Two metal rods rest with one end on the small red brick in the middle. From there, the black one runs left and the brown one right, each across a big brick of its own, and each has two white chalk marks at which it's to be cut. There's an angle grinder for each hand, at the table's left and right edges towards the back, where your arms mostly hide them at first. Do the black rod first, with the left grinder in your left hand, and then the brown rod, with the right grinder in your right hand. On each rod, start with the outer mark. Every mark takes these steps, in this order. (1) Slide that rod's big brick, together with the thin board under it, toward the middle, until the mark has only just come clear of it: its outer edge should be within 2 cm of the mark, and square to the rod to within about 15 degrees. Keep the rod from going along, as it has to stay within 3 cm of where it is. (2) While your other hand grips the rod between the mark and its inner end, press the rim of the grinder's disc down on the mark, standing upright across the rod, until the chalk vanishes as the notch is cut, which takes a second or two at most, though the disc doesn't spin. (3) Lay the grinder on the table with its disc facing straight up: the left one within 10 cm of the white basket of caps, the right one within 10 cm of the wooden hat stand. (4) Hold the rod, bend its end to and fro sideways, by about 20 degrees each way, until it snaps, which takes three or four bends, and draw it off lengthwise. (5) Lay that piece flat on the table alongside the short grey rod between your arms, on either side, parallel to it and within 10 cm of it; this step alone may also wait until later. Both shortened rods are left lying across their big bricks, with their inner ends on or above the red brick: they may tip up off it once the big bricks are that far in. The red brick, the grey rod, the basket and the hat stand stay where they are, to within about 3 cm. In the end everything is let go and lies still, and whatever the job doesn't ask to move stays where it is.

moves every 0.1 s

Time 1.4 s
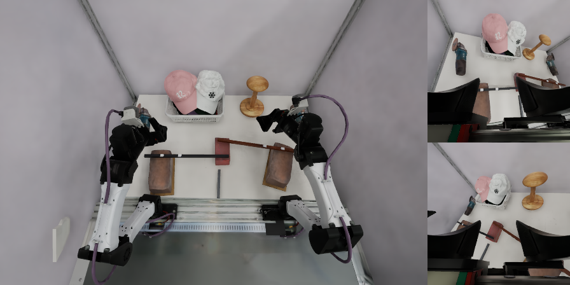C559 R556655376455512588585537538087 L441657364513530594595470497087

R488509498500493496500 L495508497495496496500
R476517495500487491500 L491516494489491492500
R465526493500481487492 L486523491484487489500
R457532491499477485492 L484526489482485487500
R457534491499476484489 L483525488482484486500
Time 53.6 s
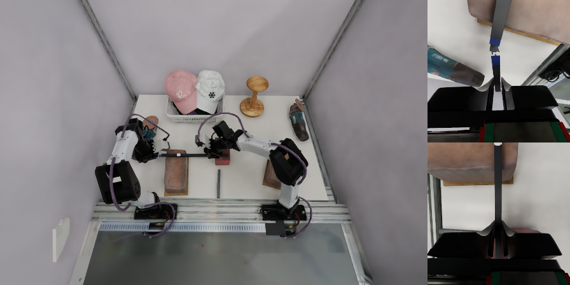C559 R492722363429570500499499600014 L414718356511599505531501405014

R501501498 L501497502
R500501498 L502497503
L503498502
L503499502
L503499502
L503499501
L502499501
L502499501
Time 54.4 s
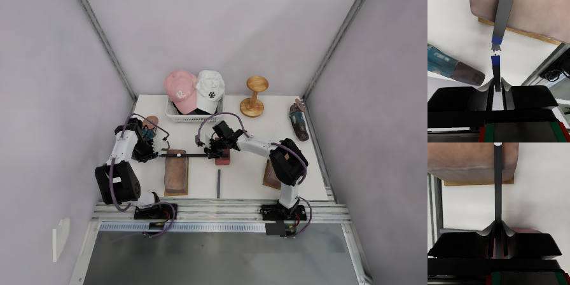C559 R493722363429570499499500600014 L414717356511599506531502405014

L502500501
hold
hold
hold
hold
L492488500501498500490
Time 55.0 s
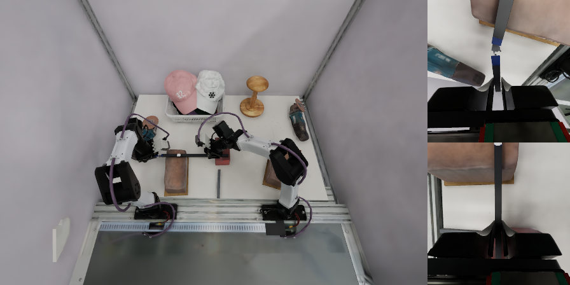C559 R493722363429570499499500600014 L415717357512599506531502405014

L485476500501496499490
L493463496503490498490
L506458490504486496490
L528473480503485494490
L541486474502482493490
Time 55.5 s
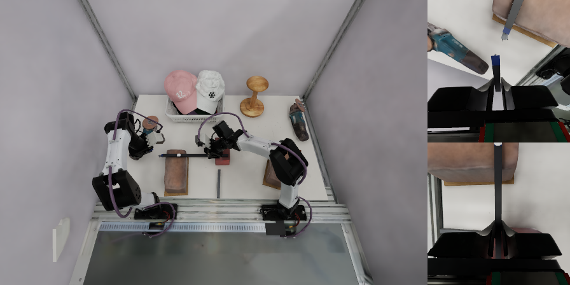C559 R493722363429570499499500600014 L414703357512598517542511410014

L547498473501481492490
L548509472499480492490
L546513472498478492490
L545513476500477493490
L530511486500480495490
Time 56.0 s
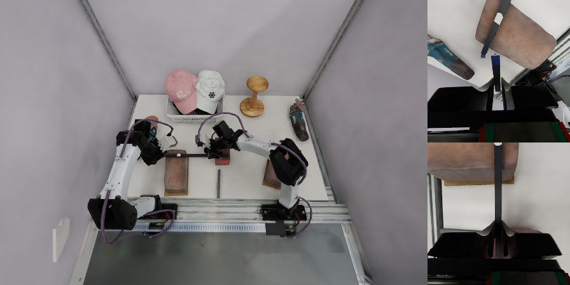C559 R493722363429570499499500600014 L433702347519596523555509417014

L527510488501479496490
L528511489501478497490
L535513486502477497490
L526511490502481498490
L524509492503478498490
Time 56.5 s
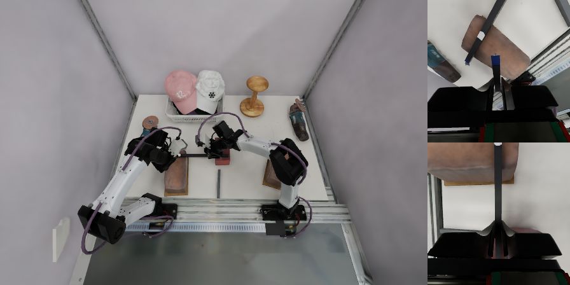C559 R493722363429570499499500600014 L446702340521594528567507427014

L526510494504475498490
L533511491505476498490
L537510490506474497490
L536509492507471496490
L534509495507470496490
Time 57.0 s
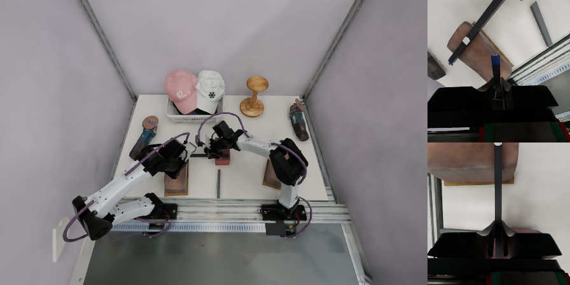C559 R493722363429570499499500600014 L460702333520592535579506439014

L536510495508470496490
L537511496508469497490
L537509498509471496490
L539505499511470495490
L543500501513470493490
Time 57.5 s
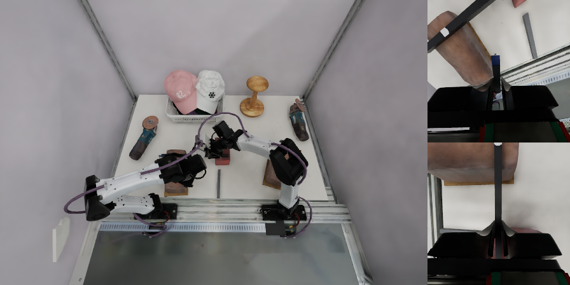C559 R493722363429570499499500600014 L474706325512591541591507458014

L544497501514472492490
L541506501514472492490
L537515503514471493490
L526513506512476494490
L520522512511481494490
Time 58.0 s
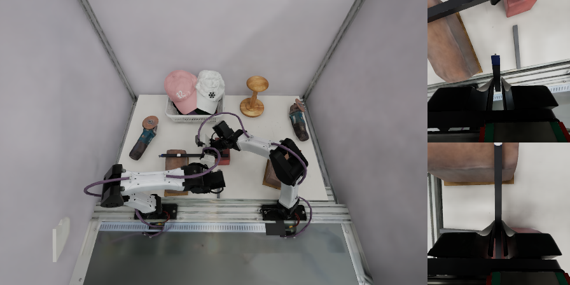C559 R493722363429570499499500600014 L487710321504587549598506481014

L515526516511486494490
L512530517510489495490
L506537516509491499490
L503534515508493500490
L502528515509494500490
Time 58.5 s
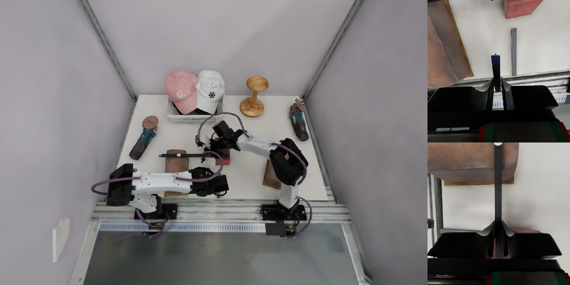C559 R493722363429570499499500600014 L492719322505586551599501490014

L500524515509494500490
L498521515509495500490
L496520515508495501490
L496518514508495501490
L496518514508495502490
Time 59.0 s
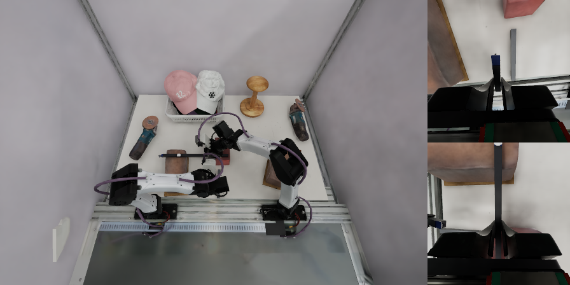C559 R493722363429570499499500600014 L493724323506585553600498492014

L495519513507495503490
L493518513507496503490
L492514513507496503490
L492511512507496503490
L492509511507497503490
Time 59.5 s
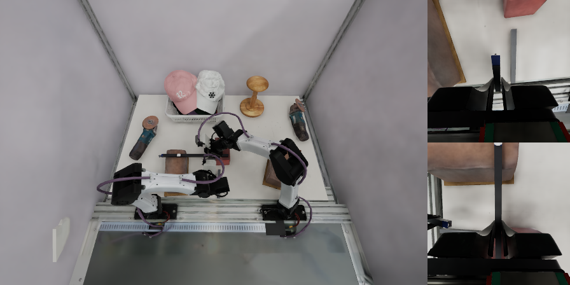C559 R493722363429570499499500600014 L494726324505585553600498493014

L491509511507497503490
L491509511507497503490
L491508510506497504490
L495504508505497502490
L498500506504498501490
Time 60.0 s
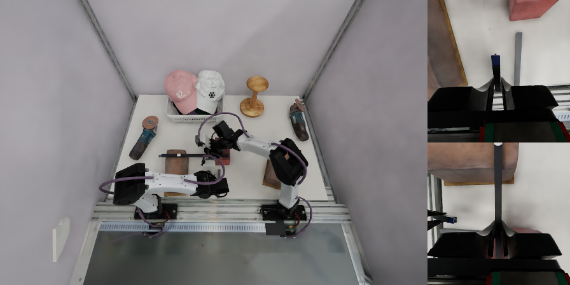C559 R493722363429570499499500600014 L492729326502582557600501495014

L499499503
hold
hold
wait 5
L501508499497500500490
L503515500494500500490
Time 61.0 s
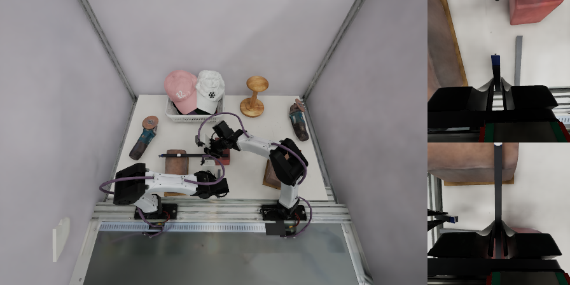C559 R493722363429570499499500600014 L491729327501581559600501497014

L503520500494500500490
L504521499495500500490
L505520497496502499490
L506518496497502499490
L506512497497502499514
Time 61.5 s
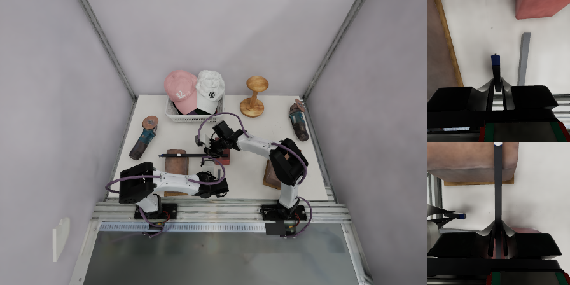C559 R493722363429570499499500600014 L491736328499582557600502499014

L506507497497502499510
L506505497497502499509
L504504496497502499500
L503504496497502500500
L502504496497502500500
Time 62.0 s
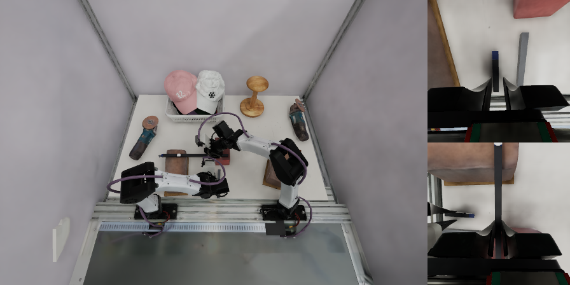C559 R493722363429570499499500600014 L492737328500583556600500499024

L501492497497502500500
L500479498
L500459497
L502439497
L503423496
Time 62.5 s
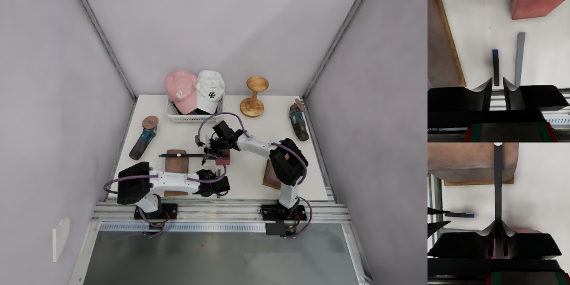C559 R493722363429570499499500600014 L493728327501584554600501497024

L497419494
L479432496499495500500
L465446499497491500500
L452465503495485498500
L447475507493481495500
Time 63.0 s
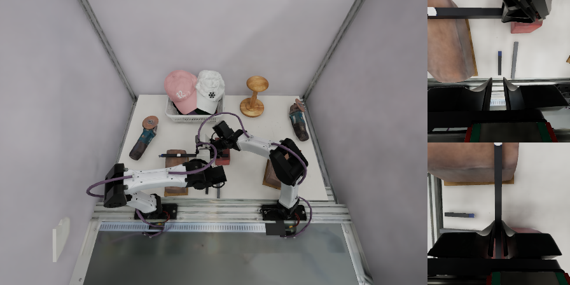C559 R493722363429570499499500600014 L487708328501585553600497504024

L456482508494482494500
L455490506493482494500
L454496505493483495500
L458498505493484495500
L457497505493484494500
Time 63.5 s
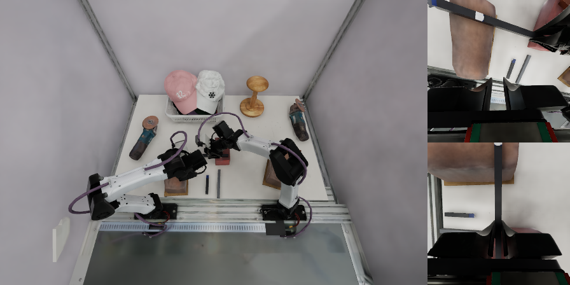C559 R493722363429570499499500600014 L470704333495588547595489529024

L458498505493485493500
L461501504493487494500
L468501501492487493505
L477501498490486492505
L481503498489484490509
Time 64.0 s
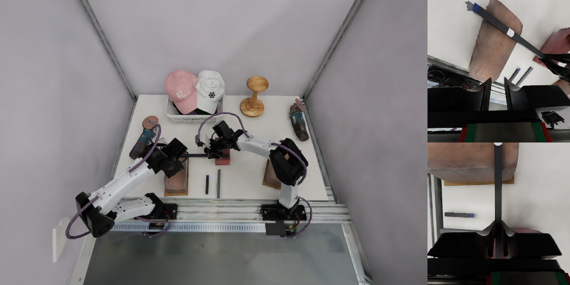C559 R493722363429570499499500600014 L456704337493592539583484553028

L482504497488482489505
L483504497488482488508
L484503497488482488505
L485503497488482487509
L485504496488482487506
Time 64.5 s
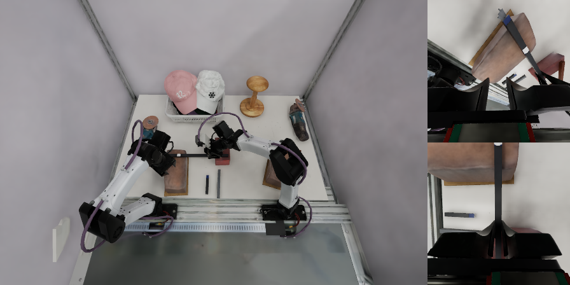C559 R493722363429570499499500600014 L447706339497597525562482577040

L486506496488482487509
L487506497488482487506
L487506497488482487509
L488506498488482486506
L488505498488482486509
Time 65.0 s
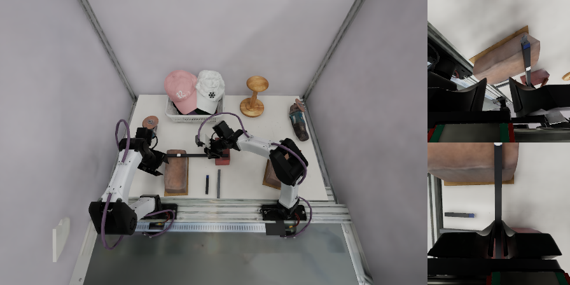C559 R493722363429570499499500600014 L439708341504599513534487593052

L489505498489481486505
L495502497492488489500
L496501498493489489505
L498500498493490490505
L495500498493488490500
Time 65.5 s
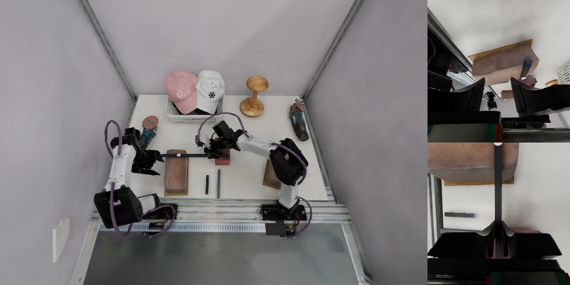C559 R493722363429570499499500600014 L434711342513599505514493599060

L498498498495492492500
L500496498496493493506
L500496499496493493506
L498497499495491492500
L497497500495490492500
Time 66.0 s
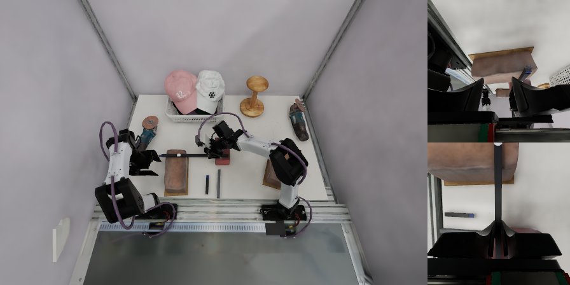C559 R493722363429570499499500600014 L431713342519598501503499600066

L498495501496491493500
L501493501498494494500
L503492501499496496500
L504491501500497497500
L504491500500498497500
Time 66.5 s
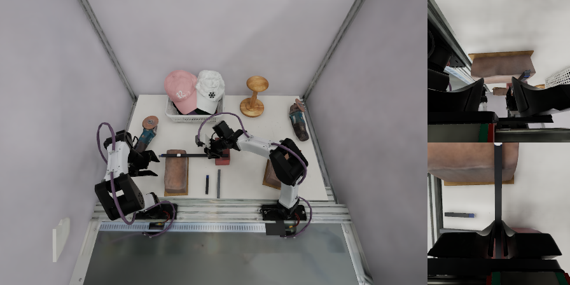C559 R493722363429570499499500600014 L429713342522598499498501600066

L504491500500498497500
L504491500500498497500
L503492501500498498500
L502493502
L501496501
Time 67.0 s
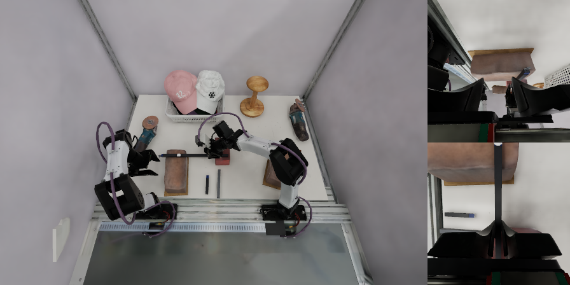C559 R493722363429570499499500600014 L430711342524597499497501600066

hold
hold
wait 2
L500513500501500498500
L501527500501500496500
L501539500501500495500
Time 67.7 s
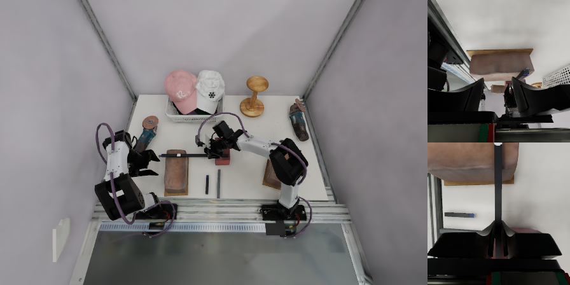C559 R493722363429570499499500600014 L431714342526597500494502600066

L503548499500501494500
L502550501501503494500
L502550503503503494500
L504544503504503495500
L508537503504503496500
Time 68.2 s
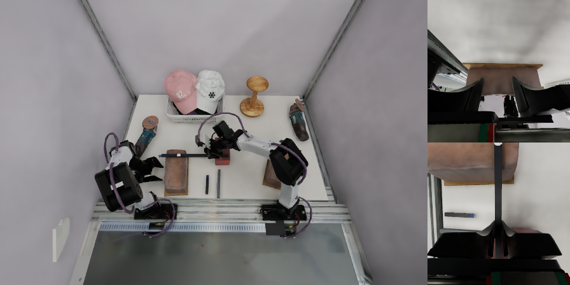C559 R493722363429570499499500600014 L432729342533594498493505600066

L513526503505503497500
L518519502504503498500
L519510499502503496500
L518503498501501494500
L515498496500500493500
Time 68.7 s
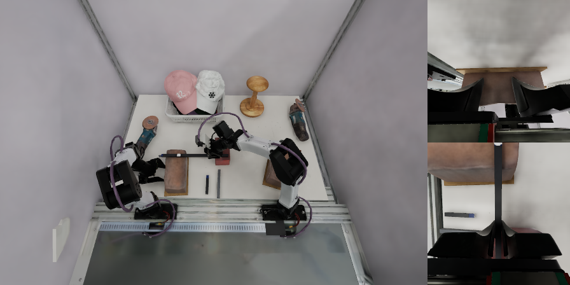C559 R493722363429570499499500600014 L435733343535594500495502600066

L517495495500500490500
R499496501501500502490 L520493495500500488500
R498492501502499503490 L523490494500500486500
R497488502503499504490 L526487493499500484500
R496484502504499505490 L528484493499500482500
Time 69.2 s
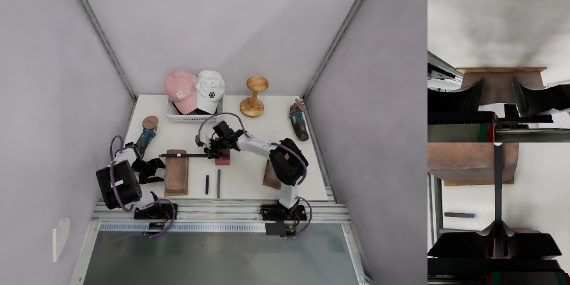C559 R493722363428570499499500600014 L435733343535594500494502600066

R495481502504499507490 L531482492499500480500
R494477503505498508490 L534479491499500477500
R495476503505498507490 L537476491499500475500
R495475503505499507490 L540473490499500473500
R494475502505498507490 L543473491499500473500
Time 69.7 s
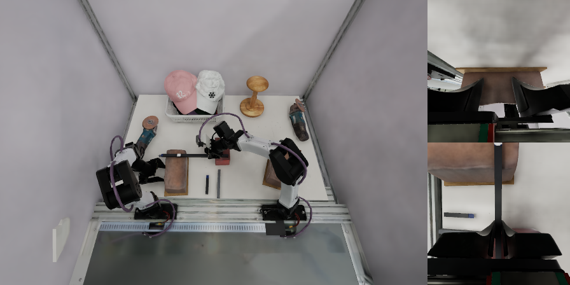C559 R493723363427569499498500600014 L435733342535594500494502600066

R494475502505498507490 L547472491500501473500
R494474502505498507490 L550472492500501473500
R493474502506498506490 L553473493500501473500
R493474504506499506490 L555473494501501474500
R493476505506499506490 L553475494501501475500
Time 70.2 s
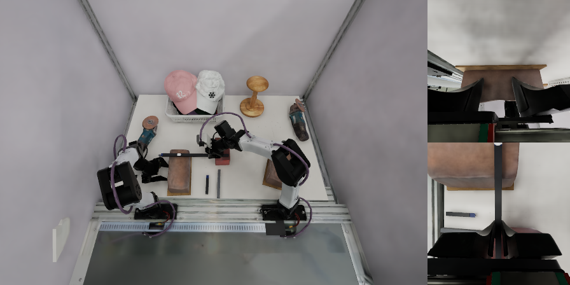C559 R493720363426567499498499600014 L440732343538592500495502600066

R494482505504500505490 L550477494501501476500
R494489505503500504490 L548479494501501477500
R495495505502500502490 L546480495501501478500
R496497505 L546481495502501479500
R496497505 L545482496502501479500
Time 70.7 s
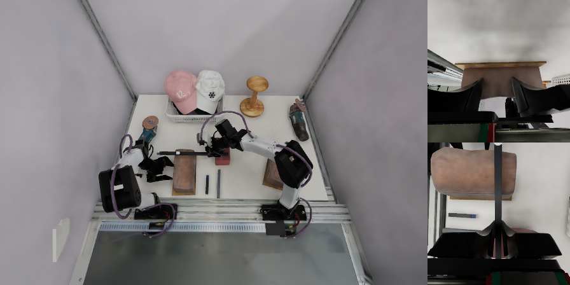C559 R492716363424565500497497600014 L447730344541591501497501600066

R497497505 L544483497502501480500
R497497504 L542483497502501480500
R498498503501500501490 L542484498502502481500
L541484499503502481500
L540485499503502482500
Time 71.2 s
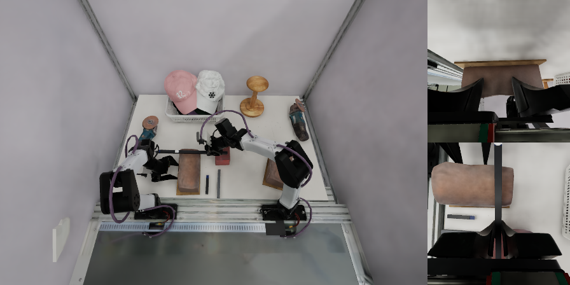C559 R491715364423564501497495600014 L453729344542591501497500600066

R500502500 L529493498502502487500
R500502499 L519500497501501492500
R500502499 L511506496500501496500
R501502500 L510506495500501496500
R502506499498501498490 L507509494500501498500
R503510498497501497490 L504513494499500500500
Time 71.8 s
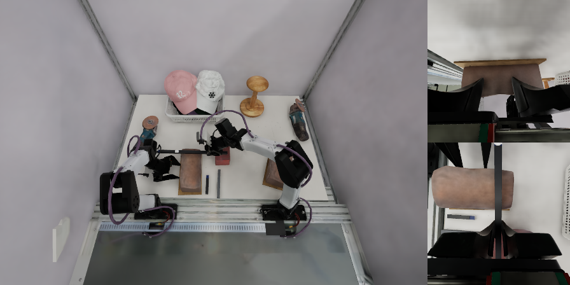C559 R491715364423564501497495600014 L454729344543590502496500600066

R503512498497501496490 L502515494499500502500
R504515498496502495490 L500517494498500503500
R505517498496502494490 L498519493498500505500
R506519497495502493490 L497520493498501506500
R507520497495502492490 L495521492498501507500
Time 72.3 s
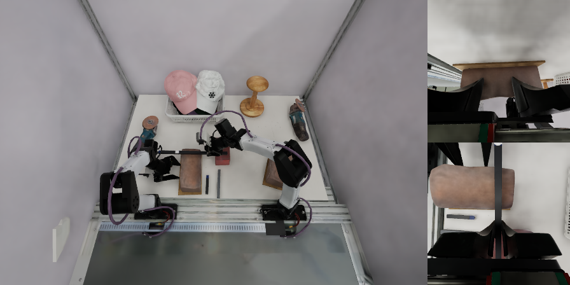C559 R491716364424565500497496600014 L454731345541591503496499600066

R507518497495502493490 L495519492498501506500
R507516497496502493490 L495517492498500505500
R507514497497502494490 L497514493498501504500
R506512498497502494490 L498512493498501503500
R506512498497502495490 L498512493498501503500
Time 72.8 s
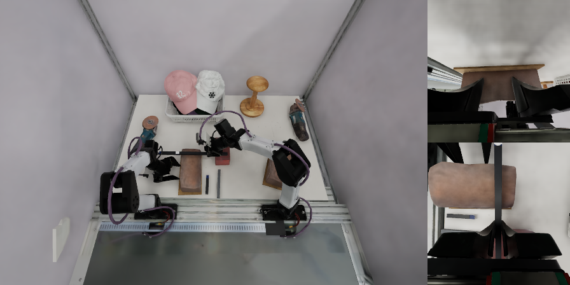C559 R491718364425566499497498600014 L453732344538592503495499600066

R506512498497502495490 L499512493498501502500
R506512498497502495490 L499510493498501502500
R505510498498502496490 L499506496
R503506498499502497490 L499502499
R501501499
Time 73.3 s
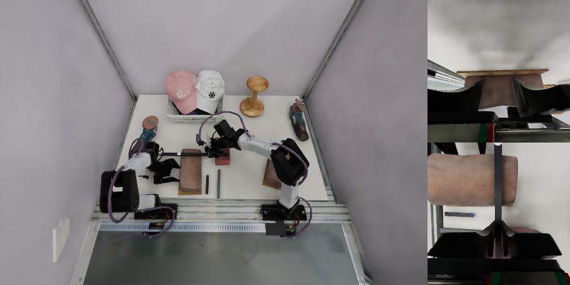C559 R493721364428569500499499600014 L453735343536593501496500600066

hold
R499499497
R499499497
R499499497
R499499498
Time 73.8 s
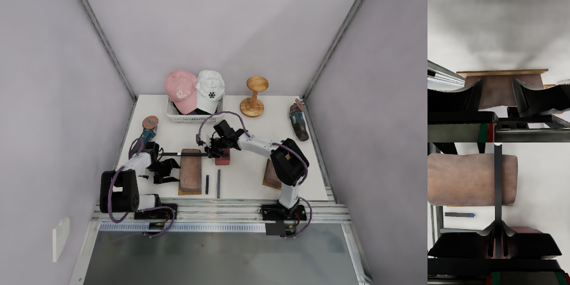C559 R493721364428570500500500600014 L453735343536593501496500600066

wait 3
L503497500500500498500
L506495500500501496500
L509492501500501495500
L512489501500501493500
R499496500501499502490 L513487502500501492500
R498493501502499503490 L514486503501501491500
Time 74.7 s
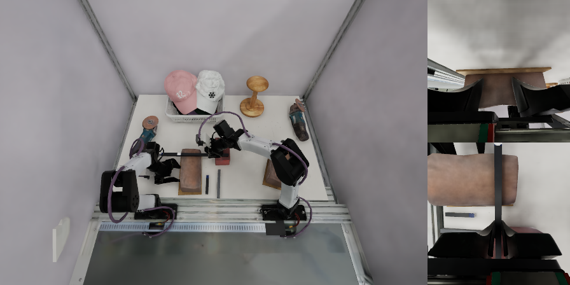C559 R493721363428570500500500600014 L454735342538592501497501600066

R497489501503498505490 L514484504501501491500
R496486502503498506490 L517482505502502489500
R495482502504498507490 L520479505502502488500
R494478502504497508490 L522477506502502486500
R495479502504497508490 L525474506503503484500
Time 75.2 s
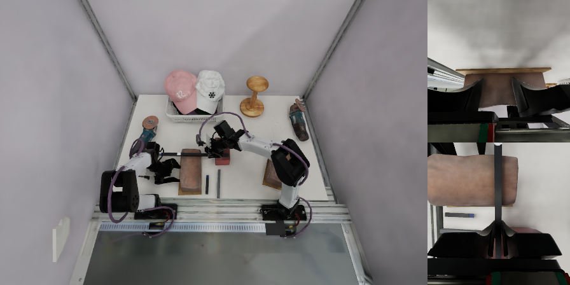C559 R493720363427568500499499600014 L454734342539592500496501600066

R495479503504498507490 L528472507503504483500
R496482503503498506490 L530469507504504481500
R497485503503498506490 L533467508504504480500
R497486503503498505490 L532465508504504479500
R497486503503498505490 L531464508504504478500
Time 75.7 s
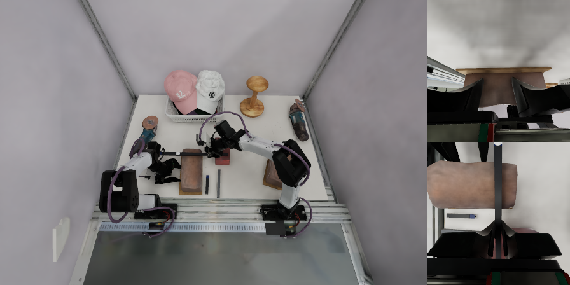C559 R492718363425567500498498600014 L455734342539592500496502600066

R497486503503499505490 L522473507504503483500
R497489503503499504490 L516479506503503488500
R498493502502499502490 L511484506502502491500
L511485506502502491500
R502508500498500497490 L507488505502502493500
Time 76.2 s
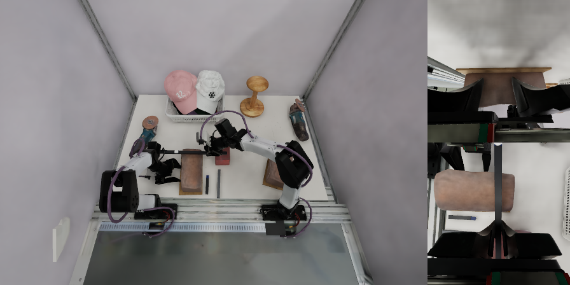C559 R491714363422563501497495600014 L455734342539592500496502600066

R503512500497501496490 L504491505502502495500
R504514499497502495490 L502494504501502497500
R505516499496502494490 L501496504501502498500
R506519499495502493490 L499498503501502500500
R506521499495502492490 L497500503501501501500
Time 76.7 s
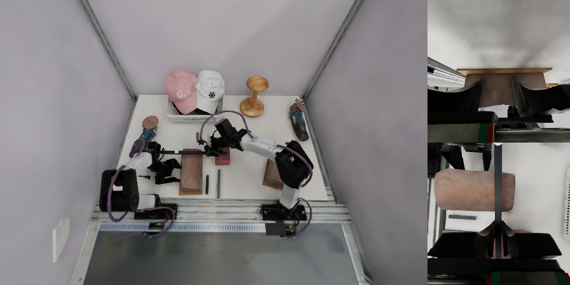C559 R491715363423563500496495600014 L455734342539592499497502600066

R506522499495503492490 L495501503501501503500
R506523499495503492490 L493502503501501504500
R506523500495503492490 L494502503501501503500
R506523501495503492490 L495501504
R506523501495503492490 L496499504
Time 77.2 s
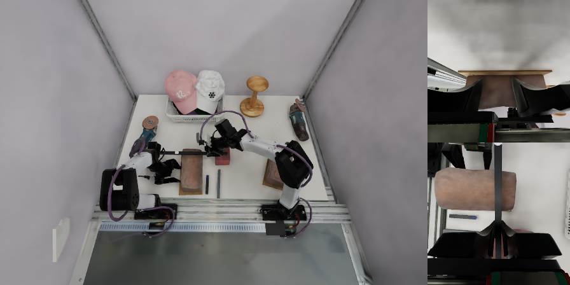C559 R491715363423564500496496600014 L454735342537593498497503600066

R505522501496503492490 L497499504
R505520501496503492490 L497498504
R505520502496503493490 L498498504
R505517502496503493490 L498498504
R503510502498502496490 L499498504
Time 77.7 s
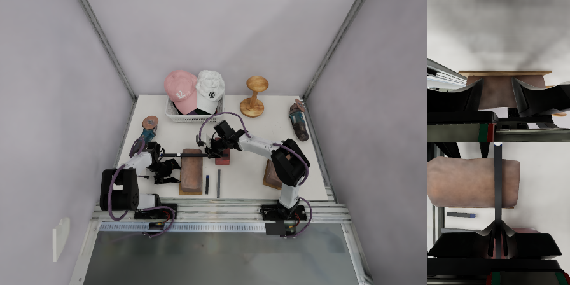C559 R493721363427568499498500600014 L454736342536593498498503600066

L499498504
L499498504
L500498504
L500498504
L500498503
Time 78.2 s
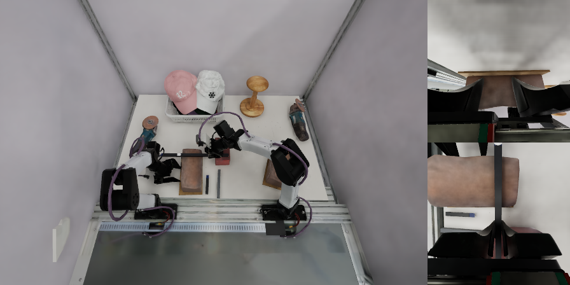C559 R493721363428569499499500600014 L454735343536593499498502600066

hold
hold
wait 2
L497478499500499505500
L494455498500499511500
L490435497500498515500
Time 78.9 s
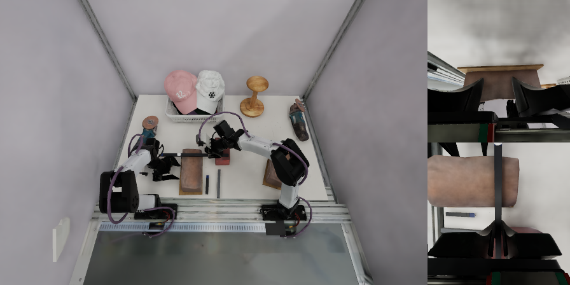C559 R493721363428569499499500600014 L452728345532595502498498600066

L489427492498498518500
L484444488495500518500
L481463487492504518500
L479482490493510517500
L480492495495516516500
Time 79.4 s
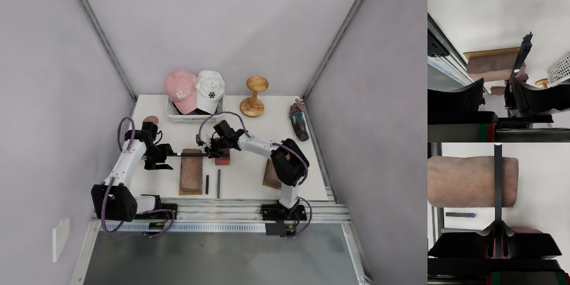C559 R493721363428569500500500600014 L448707348514599505503495600066

L480497501499522515500
L480498506501526514500
L480498510503527513500
L479497513503528513500
L479497514504528513500
